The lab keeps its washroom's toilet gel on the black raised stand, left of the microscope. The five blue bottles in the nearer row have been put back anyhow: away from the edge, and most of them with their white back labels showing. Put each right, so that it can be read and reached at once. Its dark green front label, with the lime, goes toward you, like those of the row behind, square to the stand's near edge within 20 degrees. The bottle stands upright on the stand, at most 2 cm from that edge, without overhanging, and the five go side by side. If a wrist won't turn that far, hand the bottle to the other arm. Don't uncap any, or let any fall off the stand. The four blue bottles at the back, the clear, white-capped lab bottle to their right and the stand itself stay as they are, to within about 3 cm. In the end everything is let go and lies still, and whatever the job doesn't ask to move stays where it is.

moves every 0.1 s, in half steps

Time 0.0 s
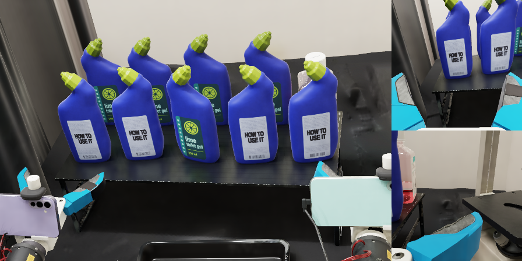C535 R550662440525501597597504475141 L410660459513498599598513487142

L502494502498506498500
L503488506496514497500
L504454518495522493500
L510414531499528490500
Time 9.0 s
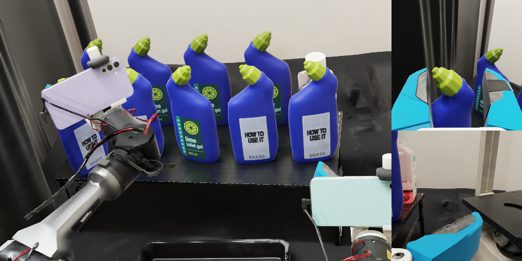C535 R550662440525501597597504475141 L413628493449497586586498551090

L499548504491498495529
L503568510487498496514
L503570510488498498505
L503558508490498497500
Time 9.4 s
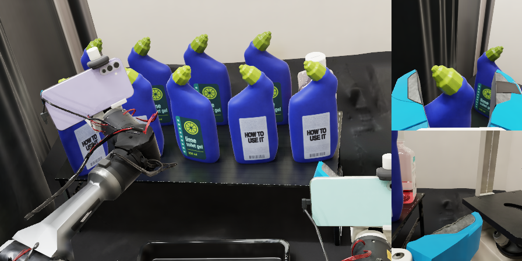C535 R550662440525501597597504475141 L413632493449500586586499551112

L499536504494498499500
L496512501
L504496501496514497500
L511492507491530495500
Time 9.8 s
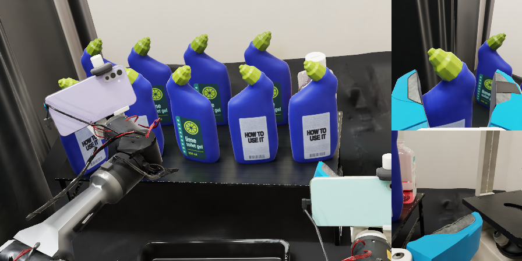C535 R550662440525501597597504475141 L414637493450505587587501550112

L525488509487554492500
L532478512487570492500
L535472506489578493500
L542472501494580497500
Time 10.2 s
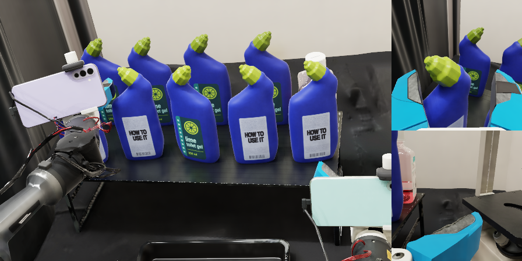C535 R550662440525501597597504475141 L417636495484515598599499516112

L546474494502580500500
L547478490508580501500
L545482486516578500500
L540480481524576499500
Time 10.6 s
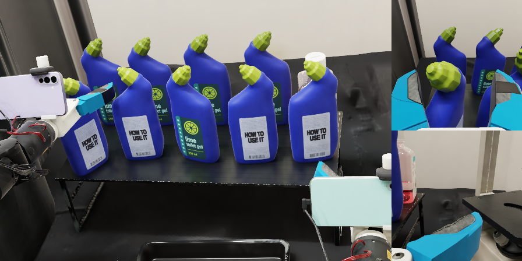C535 R550662440525501597597504475141 L420636495526513596597499474112

L519482488526556497500
L498492496522538495500
L494500501514520498500
L502498500508512499500
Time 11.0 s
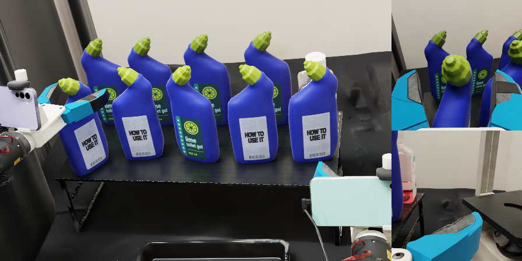C535 R550662440525501597597504475141 L419637495543505590590500457112

L508488497506506499500
L509482495506506497500
L507480495506504497500
L507480495506504497500
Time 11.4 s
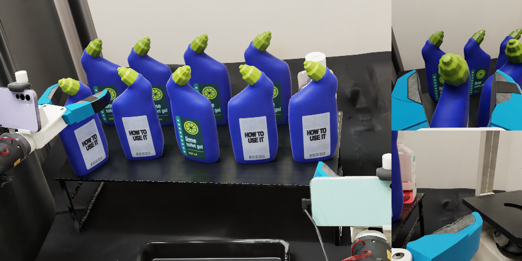C535 R550662440525501597597504475141 L420637494545504589589500455112

L506486497
L502490498
L500494500
L498496500
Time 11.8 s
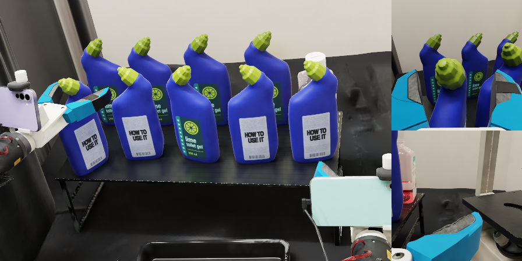C535 R550662440525501597597504475141 L421635494546502589589500454112

hold
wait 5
L502498500500500500460
L500498500500500500460
L500498500500500500460
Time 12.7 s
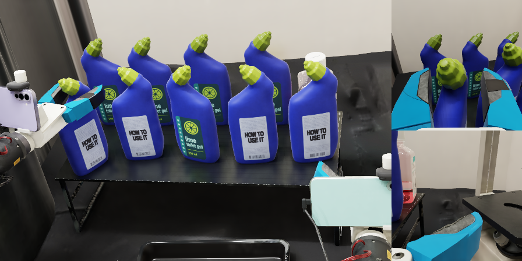C535 R550662440525501597597504475141 L421635494546502589589500454071

L500498500500500500460
L500500500500500500460
L500502500500500500460
L502502500498500500461
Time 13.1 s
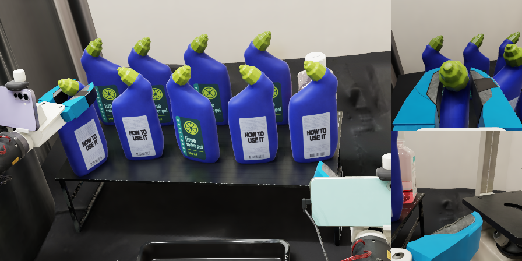C535 R550662440525501597597504475141 L420635494546502589589501454038

L502502500498500500462
L502504500498500498463
L502502500498500498463
L504486498502500498490
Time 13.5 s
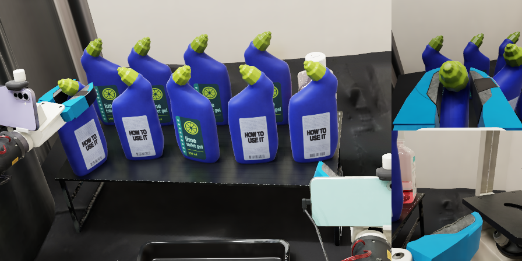C535 R550662440525501597597504475141 L420635494546502589589501454037

L505470493505502495490
L499460496502492498490
L494450501500482500490
L482448502494462501490
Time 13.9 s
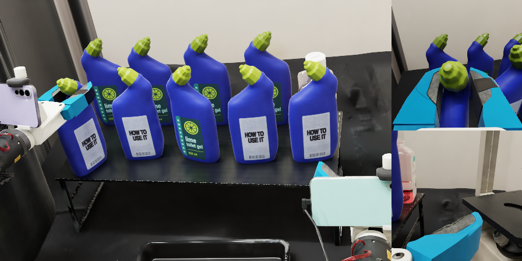C535 R550662440525501597597504475141 L418635495540505592592499460037

L478444501490448503490
L469442496493438505490
L463440493497434504490
L456440488502432504490
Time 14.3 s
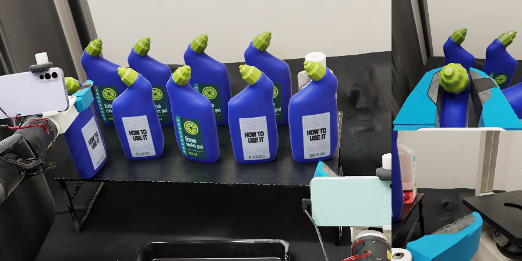C535 R550662440525501597597504475141 L416636496508516598600498493036

L454436486509432505490
L460436483513434506490
L461436481517436506490
L465438476519438508490
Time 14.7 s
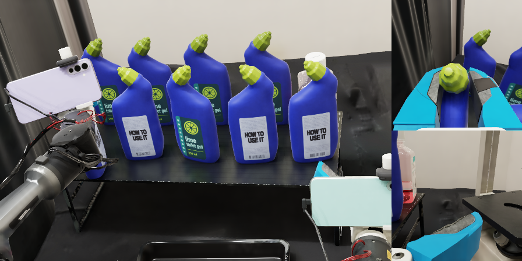C535 R550662440525501597597504475141 L413636496473515595596498528036

L466440474523440509490
L482440482522454511490
L495438491522468513490
L497440492518482512490
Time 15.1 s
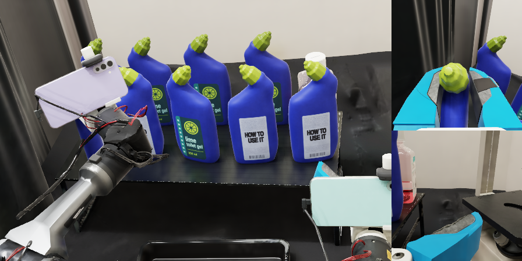C535 R550662440525501597597504475141 L412635495450507587587499550036

L497442492513492510490
L497444490511496509490
L497446490509498507490
L497446490509500507490
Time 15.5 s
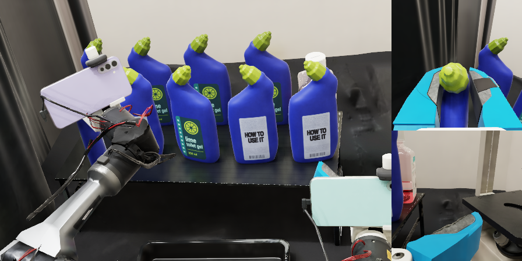C535 R550662440525501597597504475141 L412635495448506585585499552036

L499446490509500507490
L499448490509500507490
L497452490509500507490
L495456493507500505490
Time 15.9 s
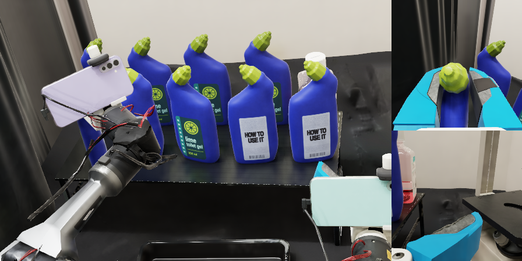C535 R550662440525501597597504475141 L413632495448503586586500552036

L493466493
L493476495
L496484497
L498492500
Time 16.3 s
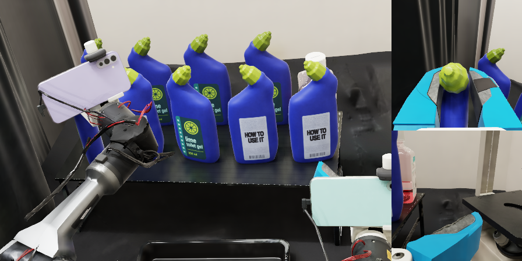C535 R550662440525501597597504475141 L412629494448502586586499552036

hold
hold
L500504502
L500506502
